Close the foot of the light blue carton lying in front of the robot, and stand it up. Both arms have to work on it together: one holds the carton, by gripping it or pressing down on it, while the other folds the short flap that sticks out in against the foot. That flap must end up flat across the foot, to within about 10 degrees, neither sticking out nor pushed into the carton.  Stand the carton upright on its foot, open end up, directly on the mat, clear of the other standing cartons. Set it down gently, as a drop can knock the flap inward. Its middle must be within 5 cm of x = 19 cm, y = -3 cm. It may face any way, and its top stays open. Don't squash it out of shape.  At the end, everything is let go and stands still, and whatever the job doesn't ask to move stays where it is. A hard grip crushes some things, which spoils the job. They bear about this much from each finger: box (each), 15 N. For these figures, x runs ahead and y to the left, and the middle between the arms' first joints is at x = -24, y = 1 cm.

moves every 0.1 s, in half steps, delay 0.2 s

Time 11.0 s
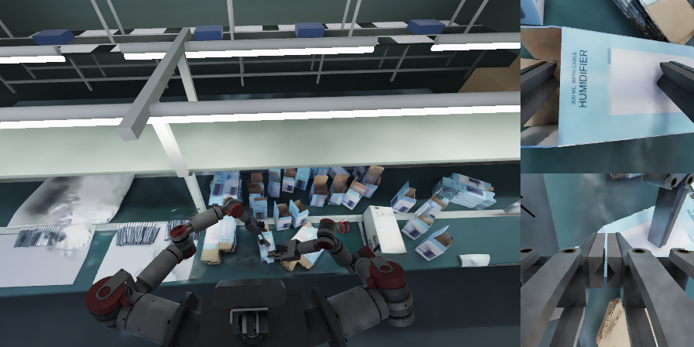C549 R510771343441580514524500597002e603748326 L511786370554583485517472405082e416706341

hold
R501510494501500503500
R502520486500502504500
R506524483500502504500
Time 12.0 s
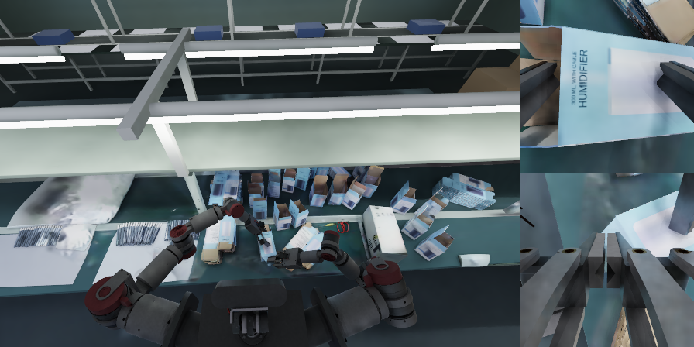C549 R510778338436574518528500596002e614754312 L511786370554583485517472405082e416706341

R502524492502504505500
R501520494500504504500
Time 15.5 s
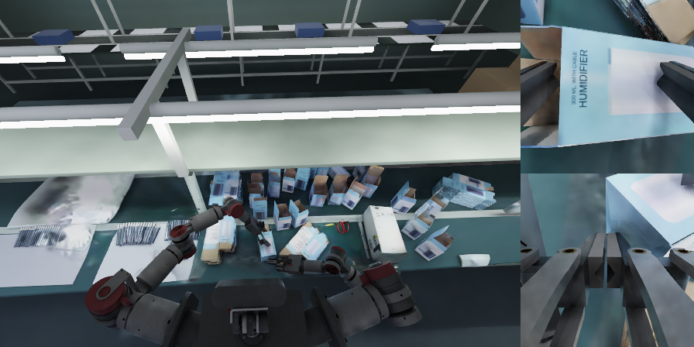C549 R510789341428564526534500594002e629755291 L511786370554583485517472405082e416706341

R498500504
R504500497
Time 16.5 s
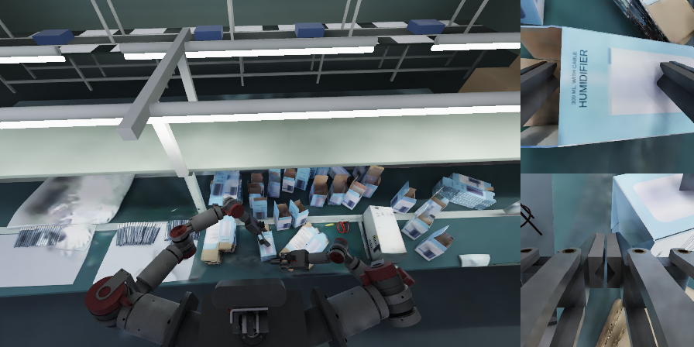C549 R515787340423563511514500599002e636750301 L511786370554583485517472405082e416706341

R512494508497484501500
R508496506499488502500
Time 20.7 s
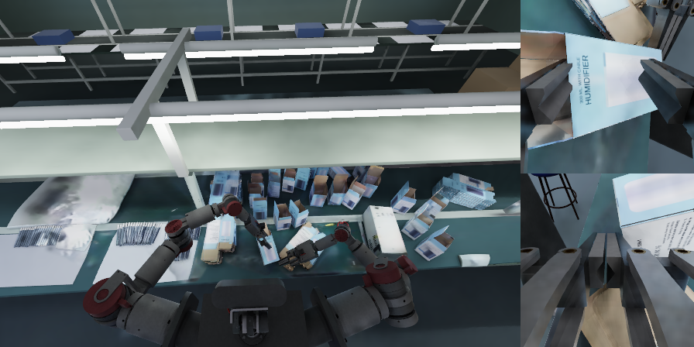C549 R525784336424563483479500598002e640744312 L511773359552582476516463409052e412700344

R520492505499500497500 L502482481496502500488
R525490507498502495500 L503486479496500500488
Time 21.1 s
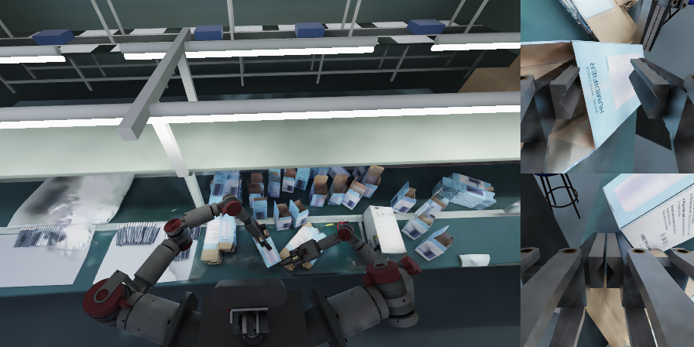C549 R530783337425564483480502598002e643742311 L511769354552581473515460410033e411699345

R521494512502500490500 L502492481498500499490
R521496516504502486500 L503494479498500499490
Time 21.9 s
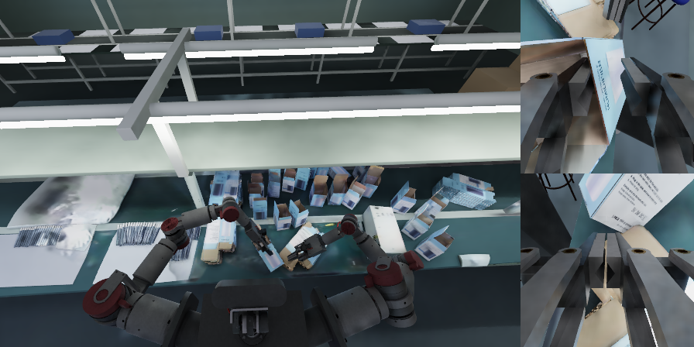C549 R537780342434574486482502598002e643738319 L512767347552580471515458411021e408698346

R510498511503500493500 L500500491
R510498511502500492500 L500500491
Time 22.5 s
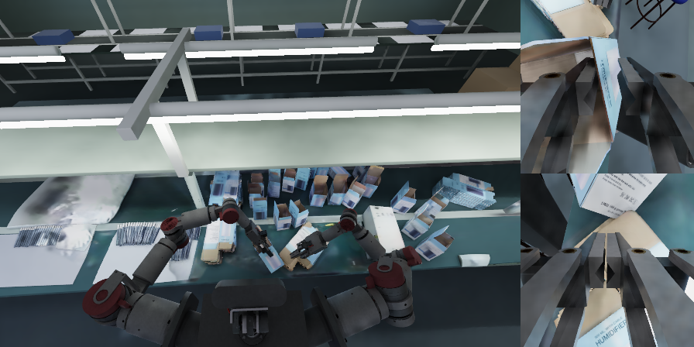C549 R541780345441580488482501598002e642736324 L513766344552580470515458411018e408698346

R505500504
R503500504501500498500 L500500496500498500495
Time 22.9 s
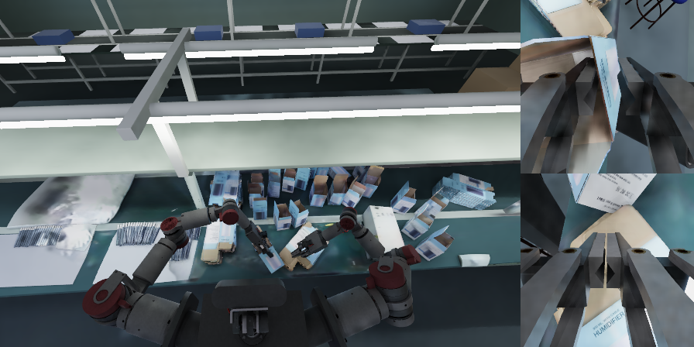C549 R542780346442581489482501598002e641735325 L513766343552580471515458411016e407698346

R503500504 L500500496
R503498504502500496500 L503500495
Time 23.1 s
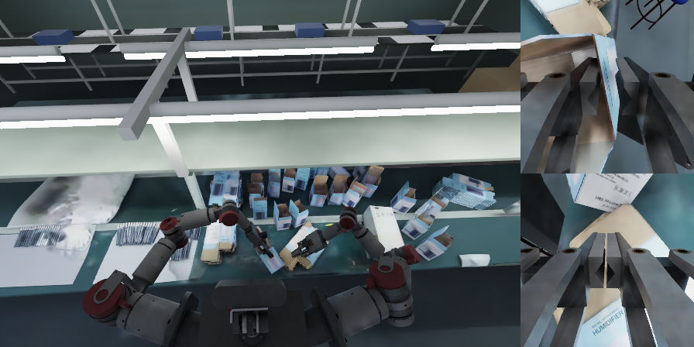C549 R542780346443581489482501598002e641735325 L513766342552580471515458411014e407698346

R503498504 L503500495
R503498504 L500500496
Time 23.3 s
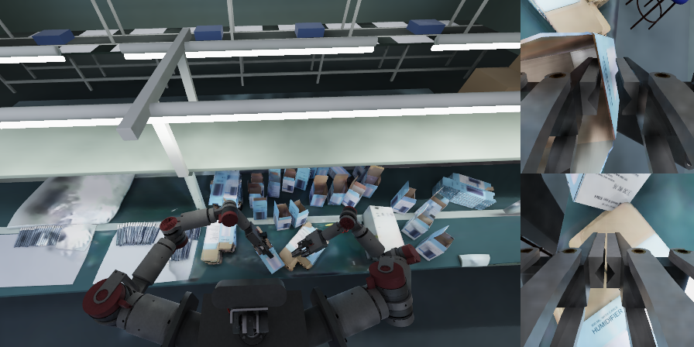C549 R543780347444582489483501598002e641735326 L513766342552580471515458411014e407698346

R503500504499502497500 L500500496
R503500504 L502500496
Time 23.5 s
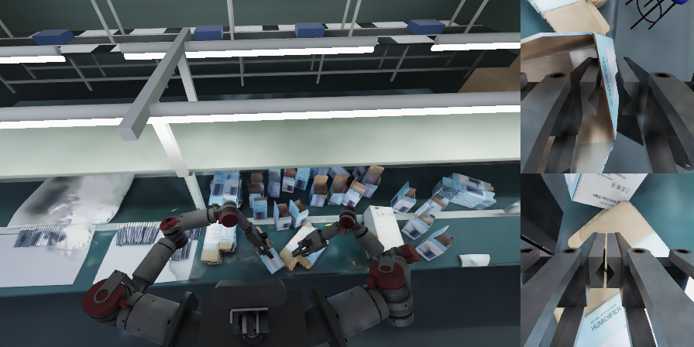C549 R543780347444582489482501598002e640735326 L513766341552580471515458411014e407698346

R503500504 L503500495
R503500504501500498500 L501500494
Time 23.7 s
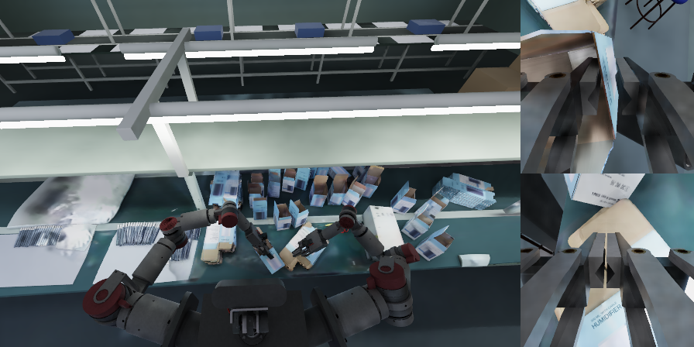C549 R543780347445583489483501599002e640735327 L513766341552580471515458411014e407698346

L500500496
R503498504501500498500 L500500496
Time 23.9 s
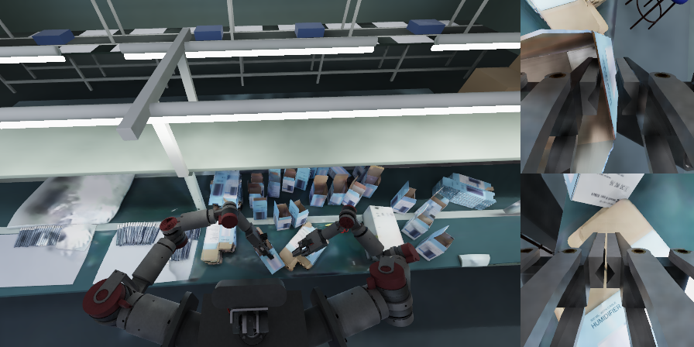C549 R544780347445583490483501598002e640734327 L513766340552580471515458411014e407698346

L500500496
L501500498498500499492
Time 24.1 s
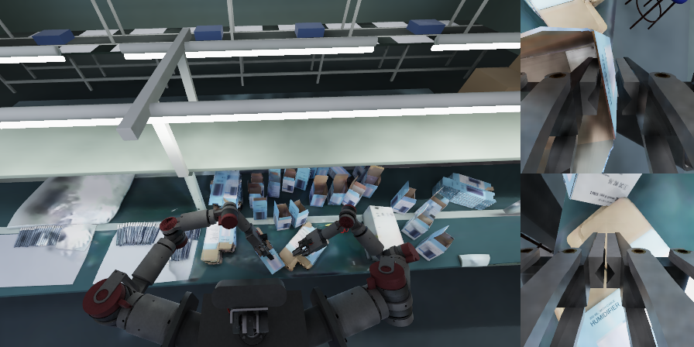C549 R544780347446583490483501598002e640734327 L513766340552580471515458411014e407698346

L501498498498500499492
Le499490502
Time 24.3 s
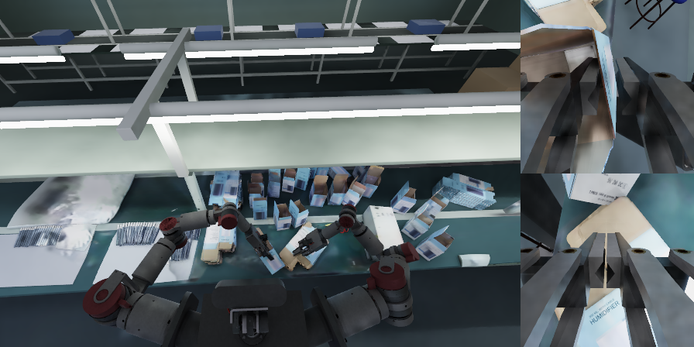C549 R544779348446584490483501598002e640734327 L513767340552580471515458411009e406698346

Le499490502
hold
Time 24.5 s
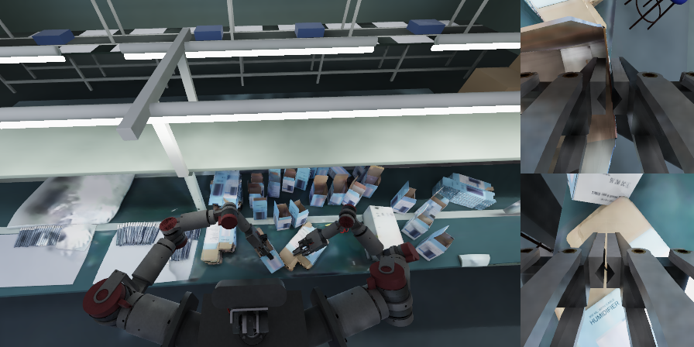C549 R544779348446584490483501598002e640734327 L513767339552580470515457411003e406698346

hold
hold
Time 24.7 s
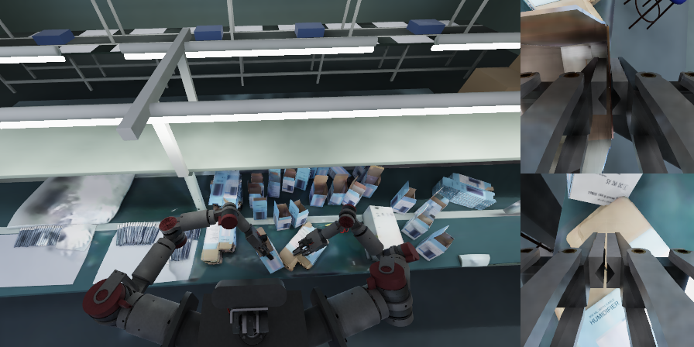C549 R544779348446584490483501598002e640734327 L513767339552580470516457411003e406698346

hold
hold
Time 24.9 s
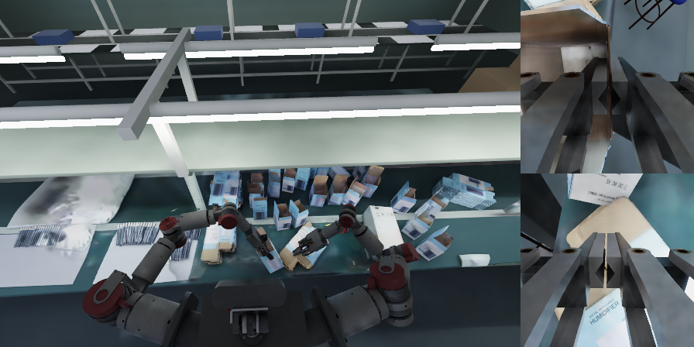C549 R544779348446584490483501599002e640734327 L513767339552580470516457411003e406698346

hold
hold
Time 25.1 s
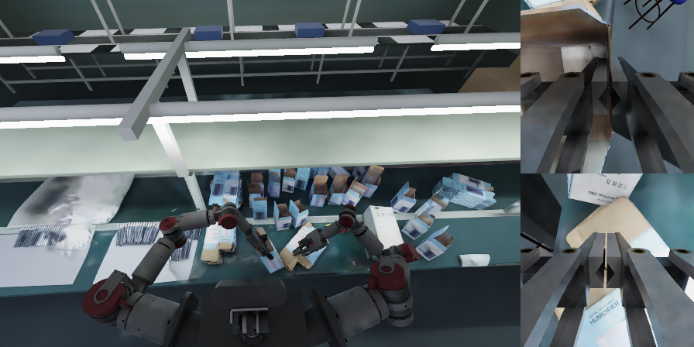C549 R544779348446584490483501599002e640734327 L513767339552580470516457411002e406698346

L499498502508500502500
L501498503514500502500
L500496504525500503500
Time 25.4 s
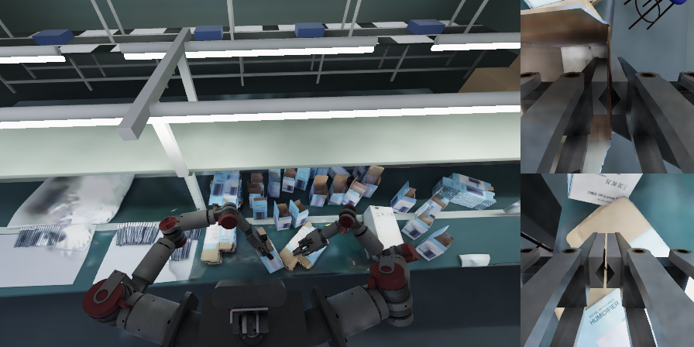C549 R544779348446584490483501599002e640734327 L513767339552581472516459410002e406697347

L499496506532500506500
L498496510531504505500
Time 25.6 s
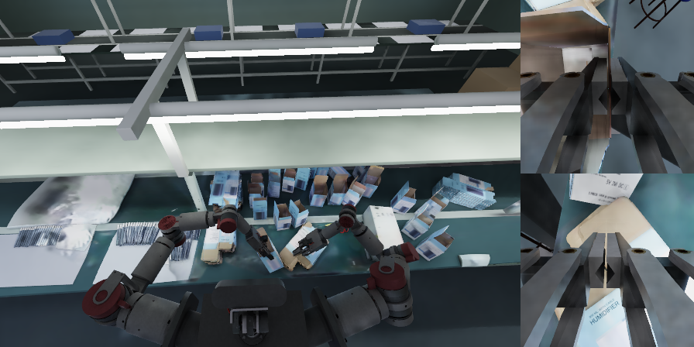C549 R544779348446584490483501599002e640734327 L513767339551584479517466407002e406694347

L499498511523504502500
L499498506519500502500
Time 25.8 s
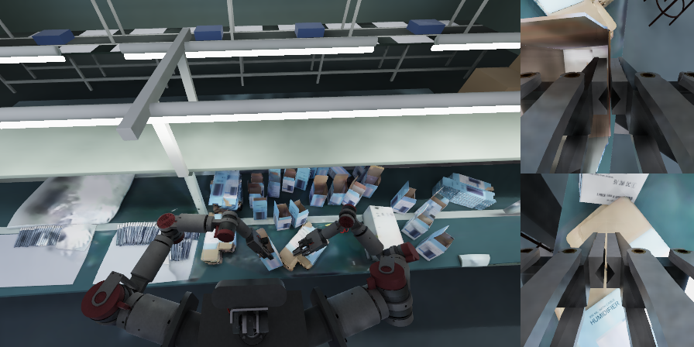C549 R544779348446584490483501599002e640734327 L513766340548587488517478404002e406691347

L499498506516500503500
L499500506513502501500
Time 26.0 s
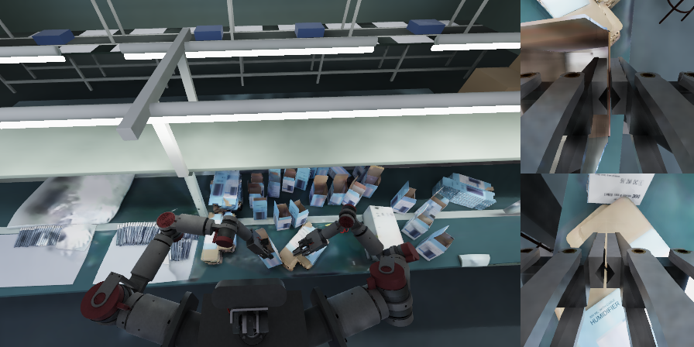C549 R544779348446584490483501599002e640734327 L513766341548588495518484403002e406689348

L499500506511500501500
L499500506508500502500
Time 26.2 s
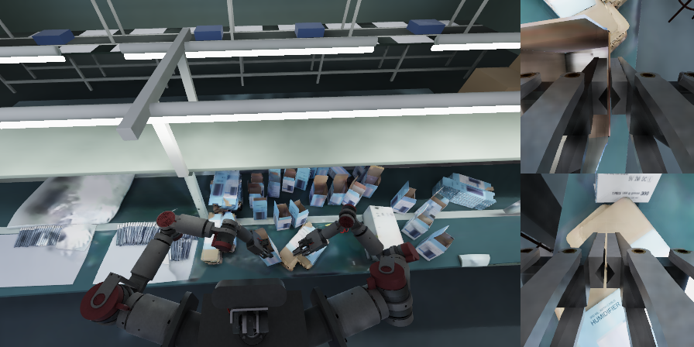C549 R544779348446584490483501599002e640734327 L512766342547588499517489402002e407688348

L500500504508502502500
L498500504508500502500
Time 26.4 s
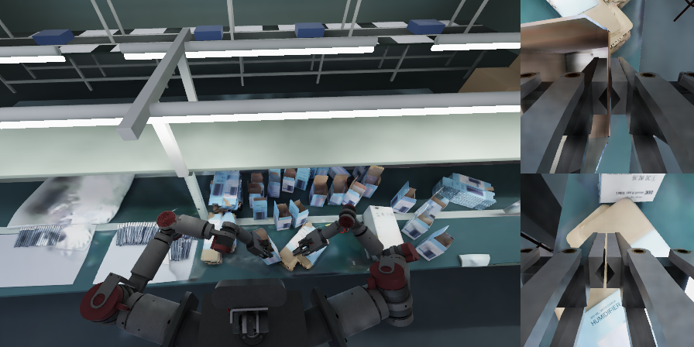C549 R544779348446584490483501599002e640734327 L512766343547588502518492402002e407688347

L498500504508500502500
L499500506508502502500
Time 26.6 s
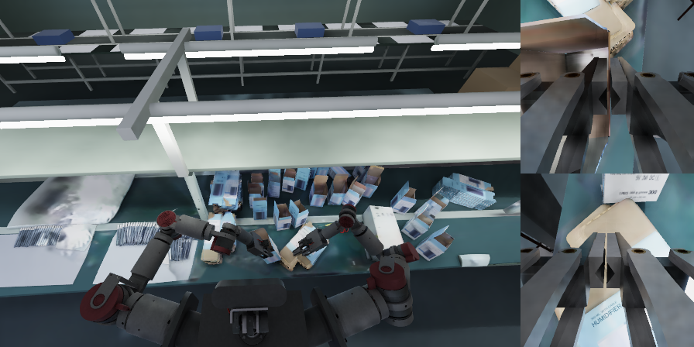C549 R544779348446584490483501599002e640734327 L512766343546588504518495402002e408687347

L499500506508500502500
hold
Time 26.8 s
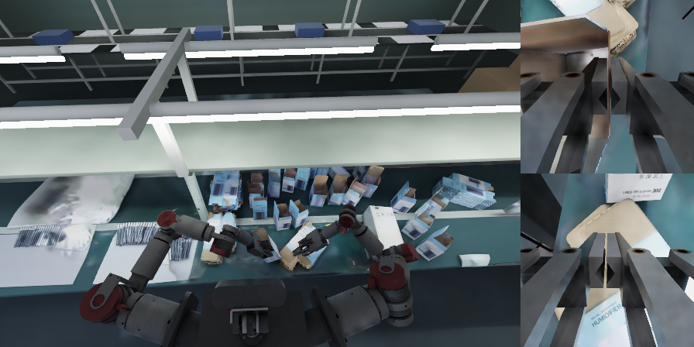C549 R544779348446584490483501599002e640734327 L512766344546589507517498401002e408686347

hold
hold
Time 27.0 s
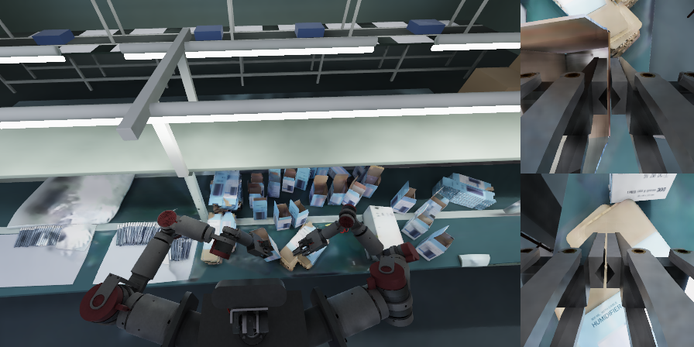C549 R544779348446584490483501599002e640734327 L512766344546589509518500402002e409686347

hold
L495498506498504508500
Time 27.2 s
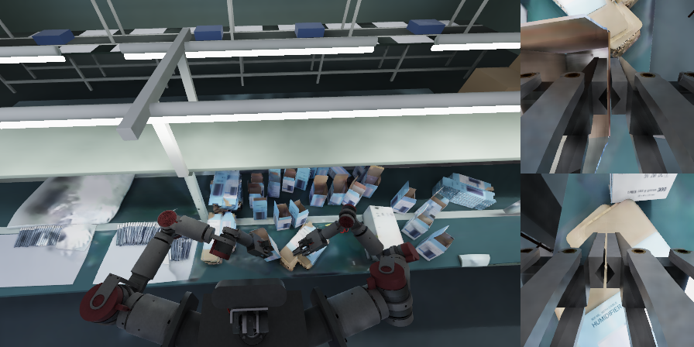C549 R544779348446584490483501599002e640734327 L512766344546589509518500402002e409686347

L490496513498506514500
L490496517500504515500
L490500522500504515500
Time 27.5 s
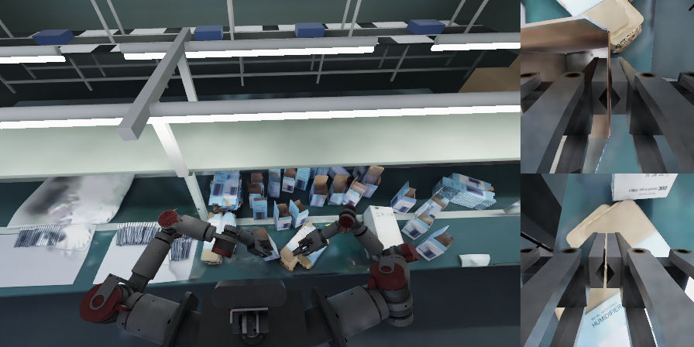C549 R544779348446584490483501599002e640734327 L511766346541591507515501401002e411684346

L491500524498504514500
L492500523497504516500
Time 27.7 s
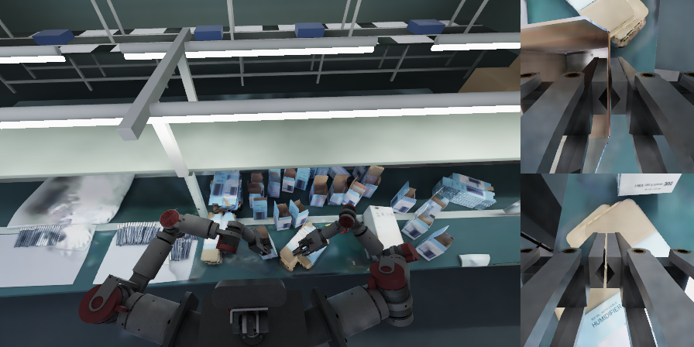C549 R544779348446584490483501599002e640734327 L509766348535593506513502401002e414682345

L492500516499502513500
L494500517498500508500
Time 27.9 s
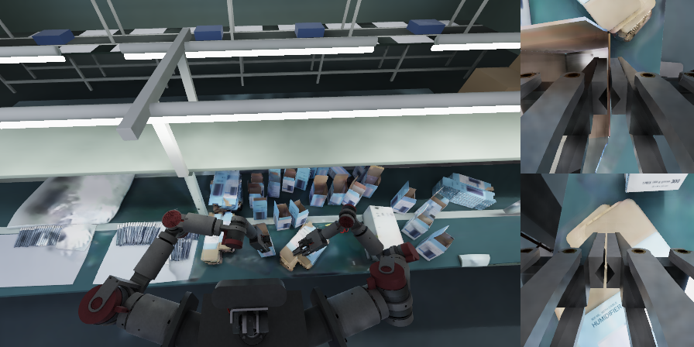C549 R544779348446584490483501599002e640734327 L508766351530595504511501401002e418681344

L493502523499502506500
L494504526499502506500
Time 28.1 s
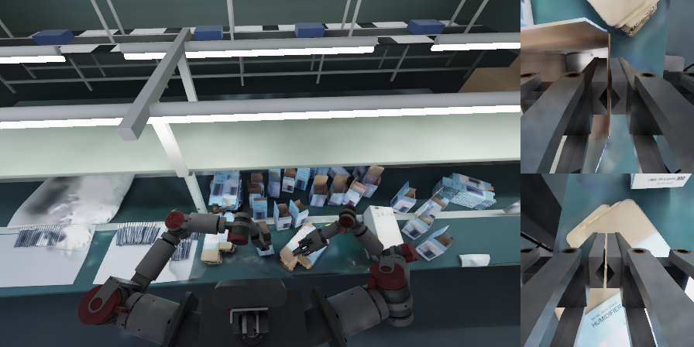C549 R544779348446584490483501599002e640734327 L508766353527596504510501401002e420680343

L493504525
L493504523500500504500
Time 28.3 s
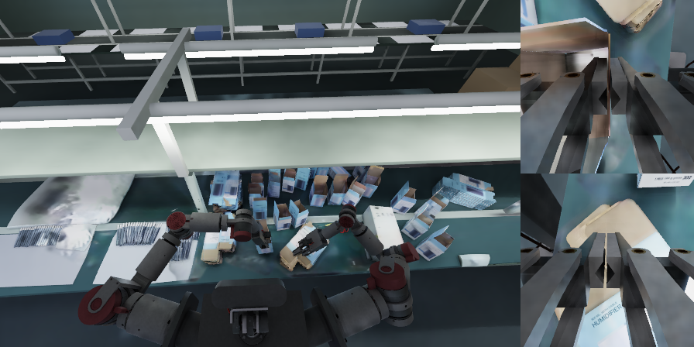C549 R544779348446584490483501599002e640734327 L507766356525597503509501400002e422680342

L494504522499500506500e521492488
L497504512
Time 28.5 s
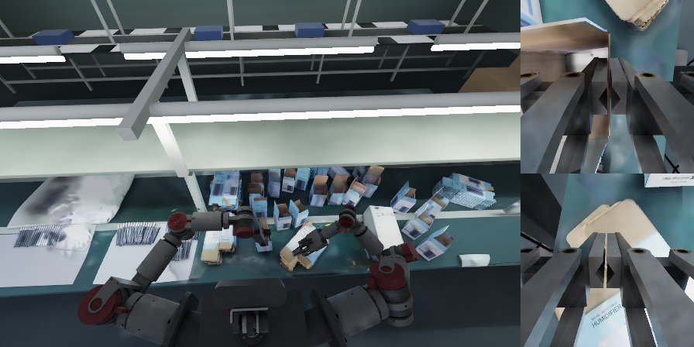C549 R544779348446584490483501599002e640734327 L506767359524597503509501400002e424680341

L499502513
L497504516
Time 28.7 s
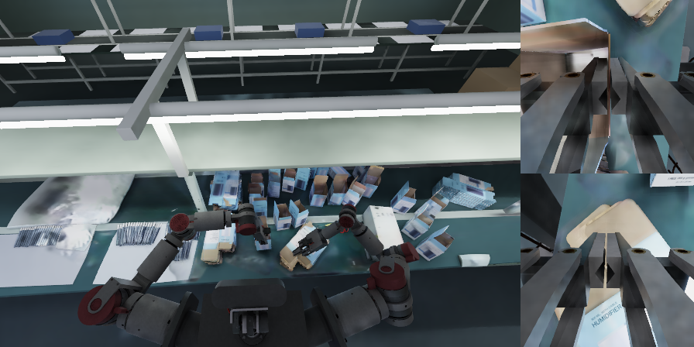C549 R544779348446584490483501599002e640734327 L506767360522598503509501400002e425680340

L495504515
L496504514
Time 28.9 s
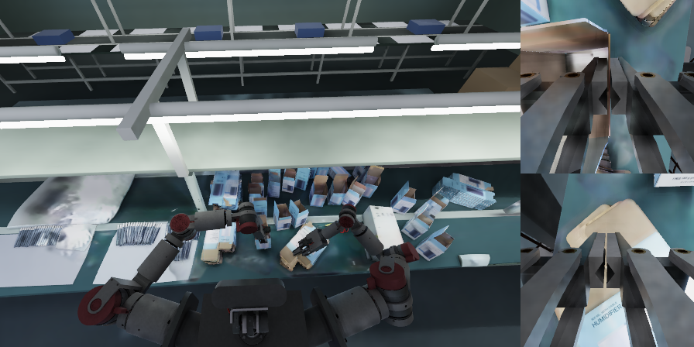C549 R544779348446584490483501599002e640734327 L506767362522597503509501400002e425680340

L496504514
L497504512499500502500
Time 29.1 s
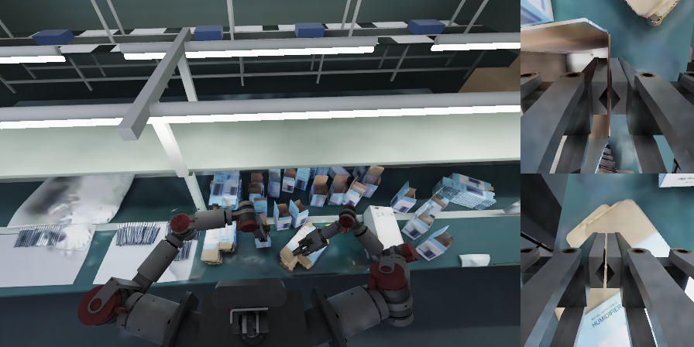C549 R544779348446584490483501599002e640734327 L505767364522597503509501400002e426680340

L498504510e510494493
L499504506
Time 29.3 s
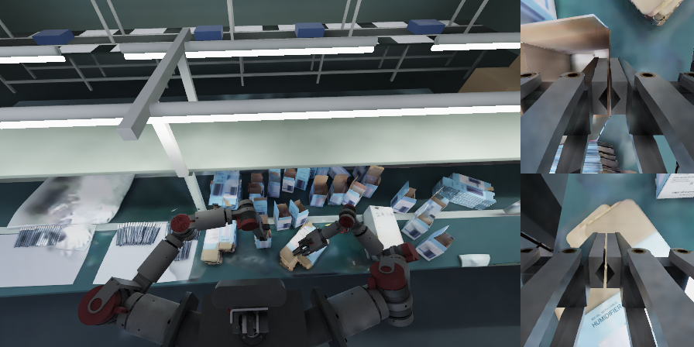C549 R544779348446584490483501599002e640734327 L505768365522598503509501400002e426680340

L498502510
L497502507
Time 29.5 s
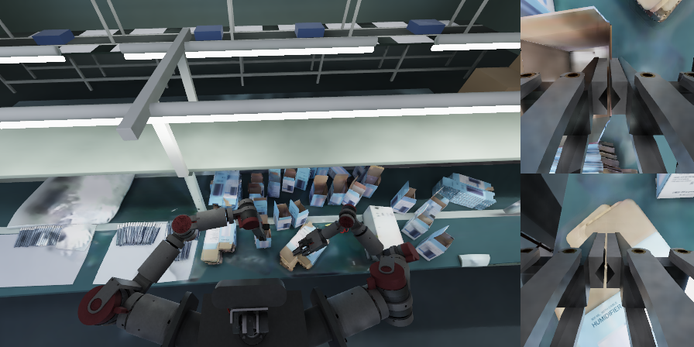C549 R544779348446584490483501599002e640734327 L504769365521598502509501400002e427680339

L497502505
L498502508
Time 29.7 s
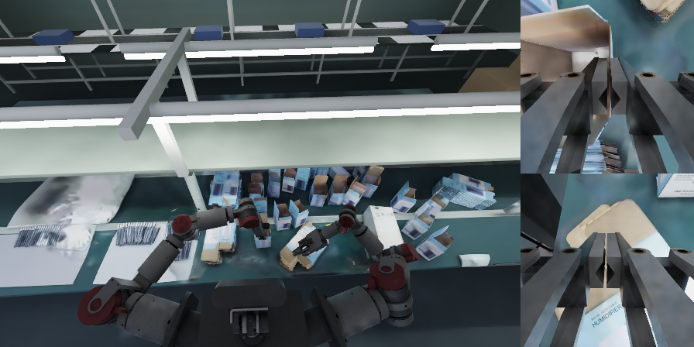C549 R544779348446584490483501599002e640734327 L504769366521598503509501400002e427680339

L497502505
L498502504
